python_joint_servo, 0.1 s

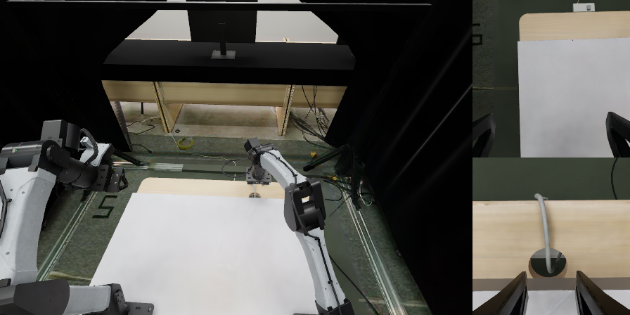R joints 24 144 131 -65 5 23, 496 -108 51, 22 1 -97, 1 -100 0, 44. L joints 12 76 97 -85 7 11, 270 346 307, 44 -3 -90, -2 -100 3, 98. Camera -102 -49 815, 70 4 -71, 6 -100 0
right.servo_j([0.414, 2.505, 2.280, -1.136, 0.085, 0.393])
right.gripper.move(0.044)
left.servo_j([0.207, 1.335, 1.692, -1.480, 0.124, 0.193])
left.gripper.move(0.098)

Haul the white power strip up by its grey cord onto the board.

right.servo_j([0.421, 2.528, 2.310, -1.157, 0.095, 0.403])
